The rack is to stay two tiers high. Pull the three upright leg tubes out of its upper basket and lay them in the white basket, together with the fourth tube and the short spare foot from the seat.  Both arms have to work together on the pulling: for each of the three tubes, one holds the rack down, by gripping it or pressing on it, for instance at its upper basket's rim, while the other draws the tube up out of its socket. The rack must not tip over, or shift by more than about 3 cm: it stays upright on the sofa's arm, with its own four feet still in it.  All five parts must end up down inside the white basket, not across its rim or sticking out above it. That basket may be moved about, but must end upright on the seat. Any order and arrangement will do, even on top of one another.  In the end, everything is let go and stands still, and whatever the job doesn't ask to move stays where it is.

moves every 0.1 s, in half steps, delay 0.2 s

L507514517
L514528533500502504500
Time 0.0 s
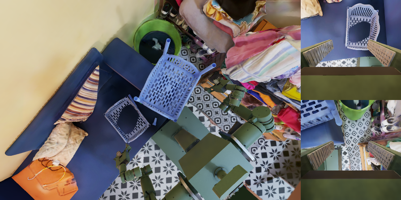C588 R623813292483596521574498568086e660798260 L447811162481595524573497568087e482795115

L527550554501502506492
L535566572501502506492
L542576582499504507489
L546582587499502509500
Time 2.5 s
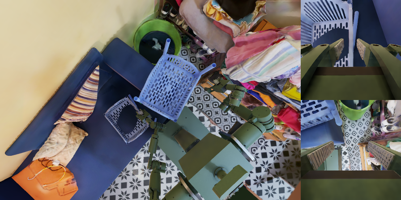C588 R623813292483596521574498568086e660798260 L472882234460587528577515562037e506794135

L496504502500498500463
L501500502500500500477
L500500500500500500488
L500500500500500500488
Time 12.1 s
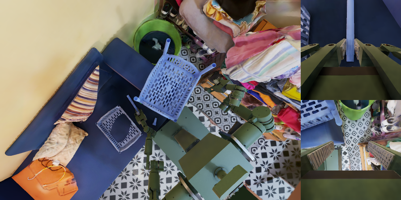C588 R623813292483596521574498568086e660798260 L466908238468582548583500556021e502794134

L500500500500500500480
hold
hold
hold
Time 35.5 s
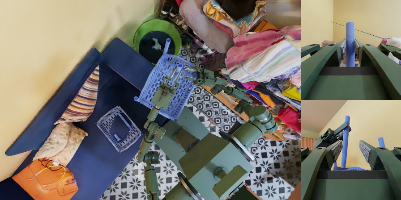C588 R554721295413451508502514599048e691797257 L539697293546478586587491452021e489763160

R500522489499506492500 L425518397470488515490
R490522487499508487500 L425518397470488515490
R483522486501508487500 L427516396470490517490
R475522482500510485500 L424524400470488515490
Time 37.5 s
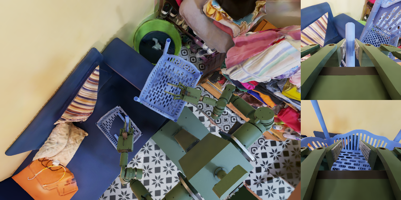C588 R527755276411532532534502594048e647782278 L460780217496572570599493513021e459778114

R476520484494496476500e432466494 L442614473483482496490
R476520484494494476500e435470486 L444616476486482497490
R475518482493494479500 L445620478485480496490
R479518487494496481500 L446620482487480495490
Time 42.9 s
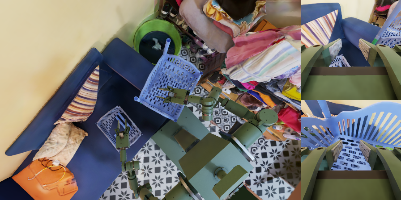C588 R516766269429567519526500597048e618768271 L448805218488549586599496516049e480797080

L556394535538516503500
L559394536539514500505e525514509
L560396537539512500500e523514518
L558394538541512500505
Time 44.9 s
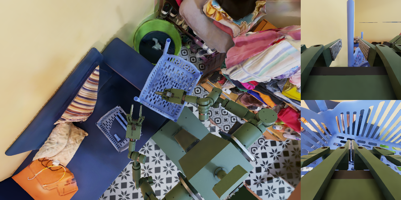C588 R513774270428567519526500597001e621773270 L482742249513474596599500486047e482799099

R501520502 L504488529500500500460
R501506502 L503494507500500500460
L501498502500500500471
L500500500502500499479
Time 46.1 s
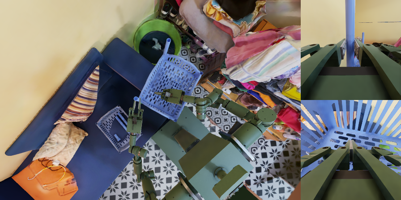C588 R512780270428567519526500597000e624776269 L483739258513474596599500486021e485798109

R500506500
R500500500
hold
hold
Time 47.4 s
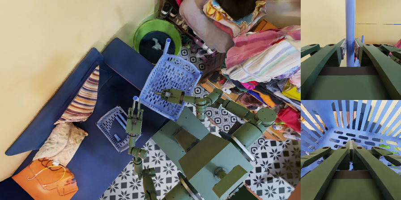C588 R512780270428567519526500597000e624777269 L483730258513474596599500486021e487798114

hold
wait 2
R502486504500500500514 L482508484492498501490
R505472507500500500507 L464514467483496501490
R507452510499500503511 L444532450474492500490
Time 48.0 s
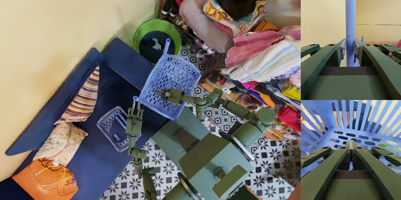C588 R512780271428567519526500597000e624776270 L482730257513475596599500486021e486797115

R509440516500500504506 L428548435468488501490
R517430525501502508515 L430574434463486501490
R527422532502502510513 L436594438462486499490
R534424540504504514515 L444604446462486497490
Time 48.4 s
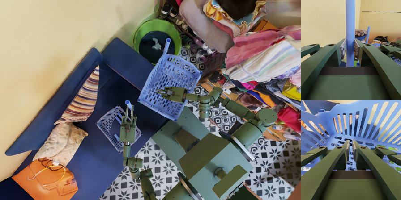C588 R515767274427565520526501596012e622771273 L468742244505502600600497495021e480796108

R538426547506506519509 L448610450463486496490
R544434553507508521512 L449612452463486496490
R548438556507508521509 L451614451463484494490
R548440556509508520512 L451612451463484496490e493496490
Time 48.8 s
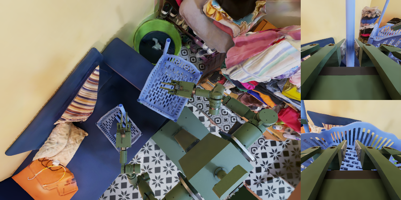C588 R524751284420554525530501595026e626770278 L456767232495531595600494507021e476795100

R548442556509508522509 L451612451463486496490
R546442556508510523512 L451610451463486494490
R545444559507512521509e557508526 L451612451463486494490
R539444566509512522513e561508526 L453610451465484495490
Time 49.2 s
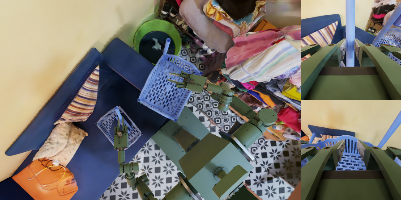C588 R533740295414540532535500594036e635773282 L446790222487554583598494519021e474794097

R536448574511514521509 L454612450465484493490
R526454576511518519511 L459614450467482490490
R518456577511520519508 L460612448470480491490e511506515
R512468569509518516509e537508506 L464614446469478489490e512508519
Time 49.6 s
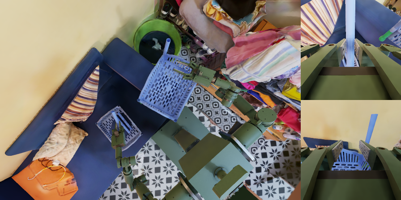C588 R541727310413522544545500589047e646776285 L436815211481576562594496533021e471792098

R506476560508516514507e532502508 L466614447470476487490
R503482547507512510507 L468614446473476488490
R500490535505510507505 L472616445475476487490
R499494518502506504500 L476620454477478488490
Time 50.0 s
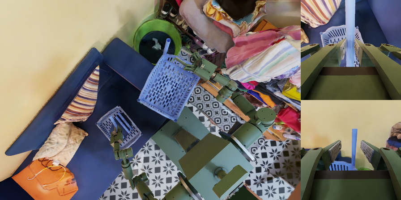C588 R543720324418508556556500583055e651778285 L428841198480590539586497550021e473793101

L480622463481482491490
L490616476489490494490
L494612485495494498490
Re509494507 L498588490
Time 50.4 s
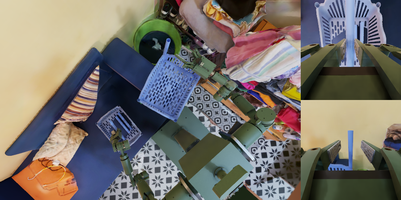C588 R543719328419505559559500581057e651779285 L423871189483596522577499563021e475793105

Re509494507 L503560497
L501530497
L499506498
hold
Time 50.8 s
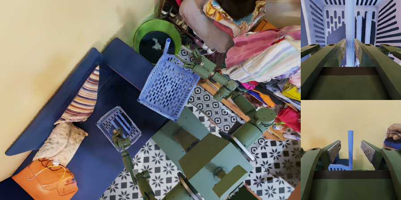C588 R543719328419505559559500581057e652778285 L423885188483596520576500565021e477795106

hold
hold
hold
hold
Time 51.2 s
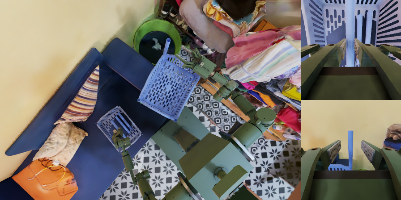C588 R543719328419505559559500581057e652778285 L422885188483597520576500565021e477795107

L502524499
L502546499
L501556497
L502560499
L502548499
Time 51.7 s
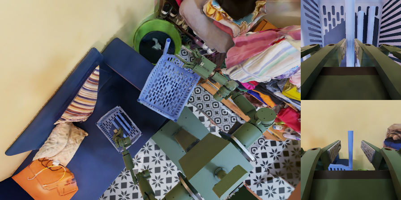C588 R543719328419505559559500581057e652778285 L422892188483596520576500564021e477795108

L500534500
L500532500
L501532497
L501518497497502499514
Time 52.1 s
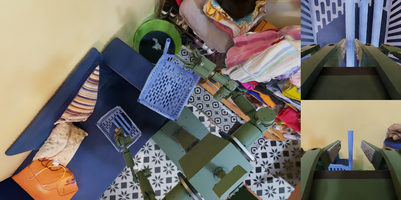C588 R543719328419505559559500581057e652778285 L423903188483596520576500564021e478794111

L500504500497502499514
L498500501500500500513
L500500500500500500505
hold
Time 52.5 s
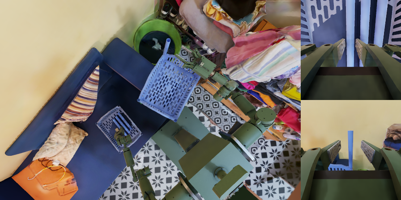C588 R543719328419505559559500581057e652778285 L423905188483597519577500564031e478793113

hold
hold
L501478502
L502456506
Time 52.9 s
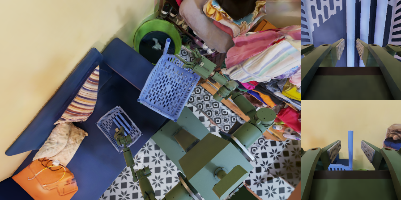C588 R543719328419505559559500581057e652778285 L423905188484597519577500564033e478794113

L504428509
L505402511
L508388518503506503500
L512378523506510504500
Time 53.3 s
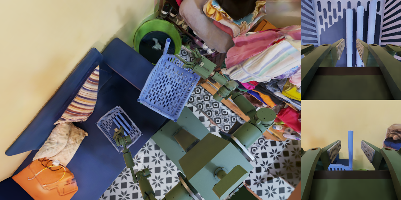C588 R543719328419505559559500581057e652778285 L424889190484597519577501564033e477794110

L516378528508512503500
L519380533512516503500
L521380539518522507500
L524382542519526509500
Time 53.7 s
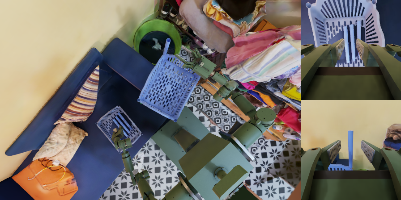C588 R543719328419505559559500581057e652778285 L427862196484595527583499555033e474793106

L527386543521528508500
L529384546524530509500
L531386547523530508506
L531386547523528508506e487488510
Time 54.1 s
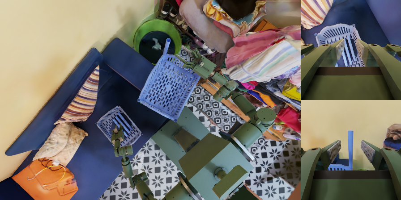C588 R543719328419505559559500581057e652778285 L433839204485589544592497538033e471792103

L534386549522528506505e486486519
L540386552521528504500
L540388552519524505500
L543390554519524505500
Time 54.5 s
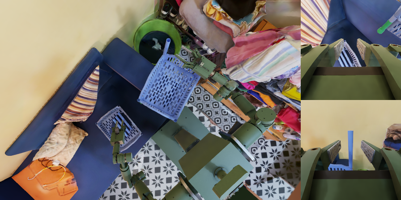C588 R543719328419505559559500581057e652778285 L441814215493579561599497515038e468788105

L547390558519524503500
L549392557518522501500
L551394558517520499500
L554398560515520500500
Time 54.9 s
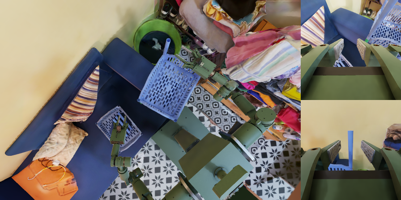C588 R543719328419505559559500581057e652778285 L451790228504569572600499496038e463782114

L558398560514520498500
L559398562514518498500
L560404563513518499500
L562406567512520497500
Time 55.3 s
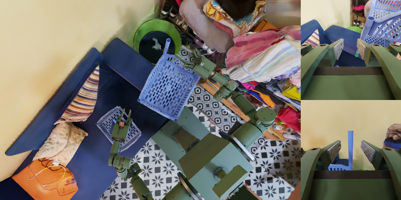C588 R543719328419505559559500581057e652778285 L464767241516560578598499481038e461772126

L564418577510520493500e520442576
L566430587508518492500e529440577
L568446597505518491500
L568464603501516491500
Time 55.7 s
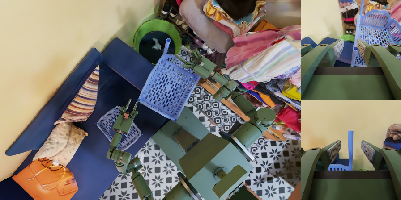C588 R543719328419505559559500581057e652778285 L478749257530553579594497466038e463760141

L562482598498514490500
L555496592497512488500
L539502570496508491500
L528504549496506495500
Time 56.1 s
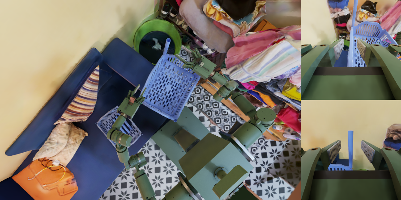C588 R543719328419505559559500581057e652778285 L493743282544550575588489455038e471744156

L515500524e523472518
L503496503e511500506
hold
hold
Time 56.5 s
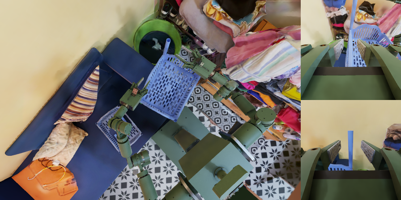C588 R543719328419505559559500581057e652778285 L496743288547550573587486453038e476735162

hold
R485500511500500500496 L507510512
R467498521 L514518522
R459498526500500500490 L519524524
R456500530500500500491 L519530524
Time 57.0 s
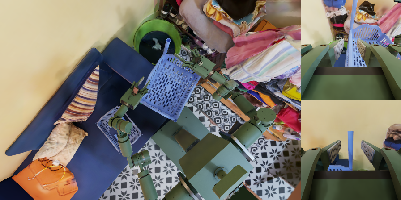C588 R540719329419505559559500581056e651778286 L497745290547550573587486453038e477735162

R459502531500500500493 L516532517
R461502530 L514532512
R464502527 L511534510502500499496
R465502524 L510532509
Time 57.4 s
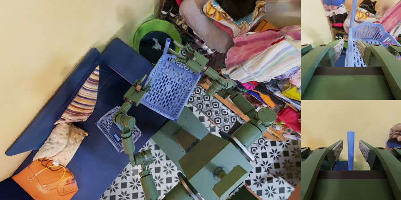C588 R530719337419505559559500581046e646775286 L501752295547550573587486453038e480736164

R480502513500500500460 L506520504500500500463
R495502504500500500460 L502508499498500501467
R498500501500500500467 L500502500500500500481
R500500500500500500479 L500500500499500498488
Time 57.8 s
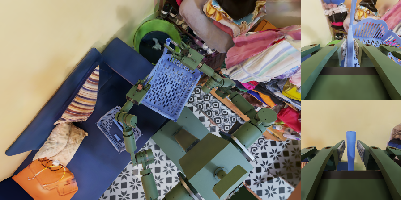C588 R525719340419505559559500581022e644773287 L502756296547549573587487453013e481738164

R500500500500500500479 L500502500499500498488
R500500500500500500479 L500500500500500500488
hold
R500488500
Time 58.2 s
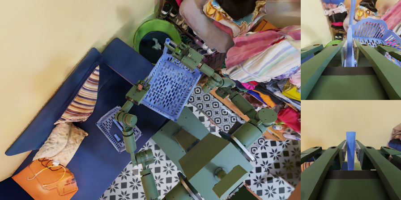C588 R525719340419505559559500581021e643772287 L502756296548549573587487452013e481738164

R500474500
R500466500
R500468500
R500468500
R500468500
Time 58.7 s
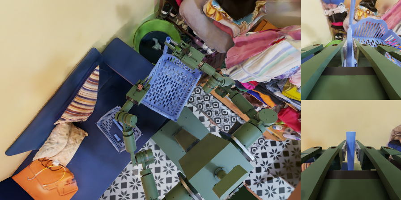C588 R525713340419505559559500581021e642769289 L503756296548549573587487452013e481738164

R500480500
R500494500
Re493504494
hold
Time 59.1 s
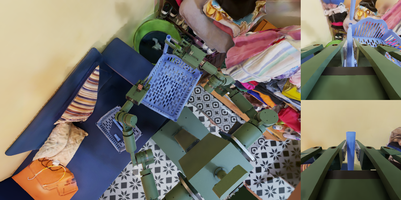C588 R525709340419505559559500581021e640766290 L503756296548549573587487452013e481738164

hold
hold
hold
hold
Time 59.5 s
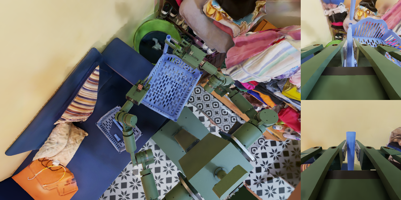C588 R525709340419505559559500581021e639766290 L502756296548549573587487452013e481738164

R510484487 L500500500500500500526
R518468475 L500500500499500498526
R515464459492494506490 L500500500500500500523
R514464446484490509490 L500498500501500502505
R499484446478484514490 L497478493
R484504448471480519490e476530469 L492454486
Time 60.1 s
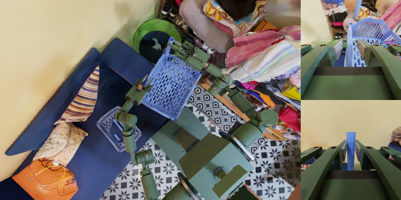C588 R529703333418506557557505582021e637765289 L503756296548549573587486452038e481738164

R477520447463478520490e473542457 L499424478510498498510
R469524439460474524490 L509402470519496494510
R473522448464476522490 L526408465530494489516
R477522457469480518490 L541412465540492487511e541624478
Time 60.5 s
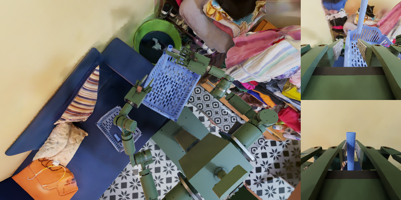C588 R525704321409505541540534585021e633770284 L503743292548545576587487453043e480741163

R485516470477486512490 L536440472533492490511e548596484
R491512478484490509490 L526458480523494492506
R495506489491496504490 L513482490511498495500
R499504498
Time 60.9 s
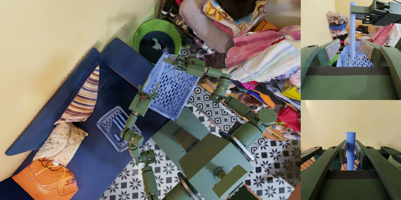C588 R521708312404500527523555580021e632777277 L509726285545520587589493455057e485760159

hold
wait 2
L512502519500500500492
L524506540499500498492
L527508547499500498488
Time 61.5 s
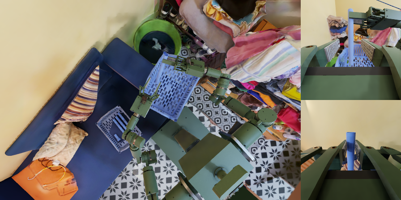C588 R520708312404500527522557579021e632778276 L511725286545517588589492455058e488762158

L528510549
L526508545500500500494
L524508542
L514504522500500500460e491486504
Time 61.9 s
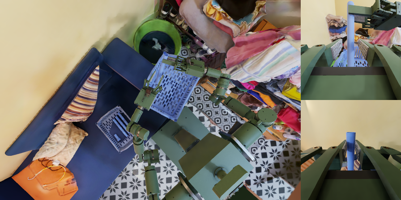C588 R520708312404500527522557579021e632778276 L517727297545517588589491456044e491758162

L504500505500500500460e479494496
L498502501498500501472
L498500501500500500480
L500500500500500500480
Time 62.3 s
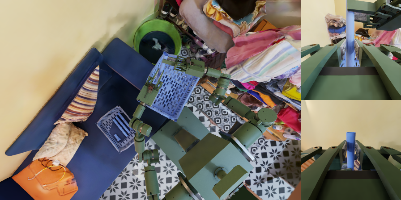C588 R520709312404500527522558579021e632778276 L519727300545517588589491456021e490756163

L500502500500500500481
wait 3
R500500500500500500529
R502500499500500500529
R525500493500500500527 L475500507
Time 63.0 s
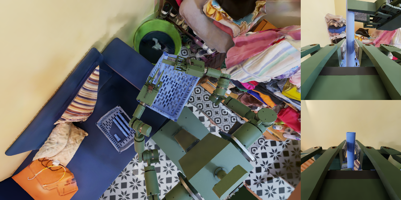C588 R520709312404500527522557579022e632778276 L519727300545517588589491456020e490755163

R549500488500500500510 L450498511
R568500482 L444490487496494502490
R580500479 L447484462493490503490
R571500483 L450480430489486505490
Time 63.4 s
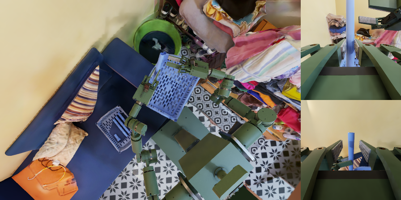C588 R530708309404500526522558579048e636780277 L511727300544519588590491457020e486754162

R557500486 L453474401484482509490
R530500494 L452474388484480509490
R506500499 L448472383483478507490
L442494386482478508490
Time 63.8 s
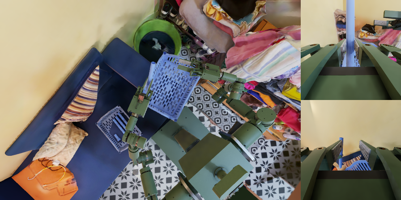C588 R542708306404500526522557579048e641782278 L500722279531531590595491470020e479755157

L435514389482478508490
L433546405483480505490
L430568419482482503490
L433590435483482501490
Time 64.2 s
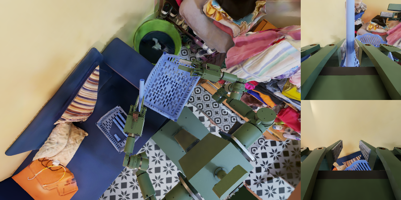C588 R542708306404500526522557579048e641782278 L486726255514546588599494488020e471757151

L436602447486484502490
L437610449485486500490
L437612451485486500490
L437612451485486500490
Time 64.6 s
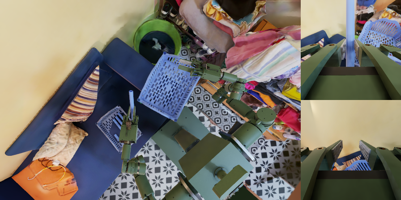C588 R542708306404500526522557579048e641782278 L473745243504555583600494500020e468766142

L437610451485486500490
L437610451485486500490e513554444
L437612451485484500490e518552445
L439612450485484500490
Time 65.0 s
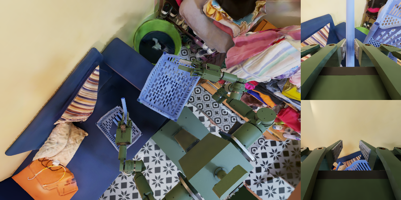C588 R542708306404500526522557579048e641782278 L457772231494566575599495513020e468779128

L440612447485486500490
L442612447484484498490
L443610444484482498490
L449610442485482500490
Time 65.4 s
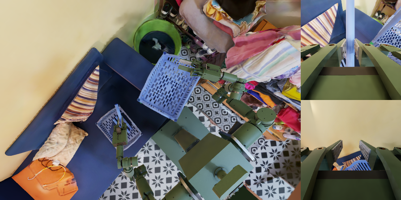C588 R542708306404500526522557579048e641782278 L445793221486573567597497524020e471787117

L452612438485482500490
L453612435486480497490
L454612433485478496490
L457610431483478496490
